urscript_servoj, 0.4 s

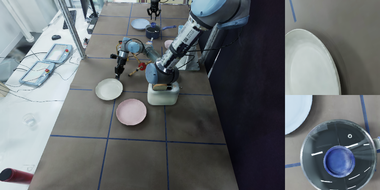R joints 37 -94 138 -96 114 162, 307 -372 218, 1 0 -100, -98 19 0, 40. L joints -35 -139 -71 -74 -80 -38, 608 273 49, 28 62 -74, -30 -67 -68, 22. Camera 371 1121 1008, 1 -57 -82, -100 -4 1
servoj([0.6512, -1.6338, 2.4051, -1.6806, 1.9970, 2.8268]) # right
rq_move(141) # right
servoj([-0.6166, -2.4193, -1.2375, -1.2936, -1.3988, -0.6558]) # left
rq_move(191) # left

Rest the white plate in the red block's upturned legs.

rq_move(140) # right
servoj([-0.6271, -2.4124, -1.1839, -1.3540, -1.4006, -0.6493]) # left
